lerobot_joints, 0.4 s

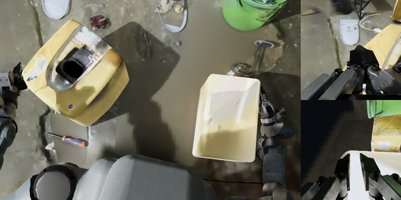R joints -53 55 1 34 107 -31 -79, 506 -371 263, 84 46 29, 26 14 -96, 16. L joints 149 -45 -85 -122 -72 -2 -7, 337 568 433, 88 24 -42, 26 -97 0, 0. Camera 104 17 1443, 20 5 -98, 23 -97 0
{"right_j1.pos": -52.9, "right_j2.pos": 54.8, "right_j3.pos": 0.9, "right_j4.pos": 34.4, "right_j5.pos": 106.6, "right_j6.pos": -30.7, "right_j7.pos": -78.5, "right_grip.pos": 15, "left_j1.pos": 149.1, "left_j2.pos": -44.6, "left_j3.pos": -85.0, "left_j4.pos": -121.5, "left_j5.pos": -72.2, "left_j6.pos": -2.4, "left_j7.pos": -7.5, "left_grip.pos": 0}

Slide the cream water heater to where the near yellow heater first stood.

{"right_j1.pos": -52.0, "right_j2.pos": 54.4, "right_j3.pos": -4.5, "right_j4.pos": 35.2, "right_j5.pos": 108.6, "right_j6.pos": -30.1, "right_j7.pos": -79.7, "right_grip.pos": 15, "left_j1.pos": 149.1, "left_j2.pos": -44.6, "left_j3.pos": -85.0, "left_j4.pos": -121.5, "left_j5.pos": -72.2, "left_j6.pos": -2.4, "left_j7.pos": -7.5, "left_grip.pos": 0}
